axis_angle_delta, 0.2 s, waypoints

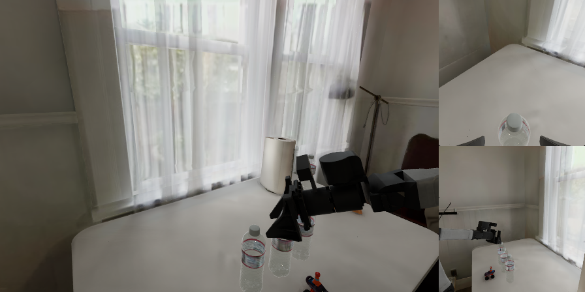R 354 254 222, 75 54 -37, 59 -81 0, 73. Camera 65 620 551, 79 -55 -28, -57 -82 1

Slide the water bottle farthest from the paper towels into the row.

position: -2.4 -1.8 2.5; rotation: 0.63 -0.64 -0.43 1.2; gripper: 7.4
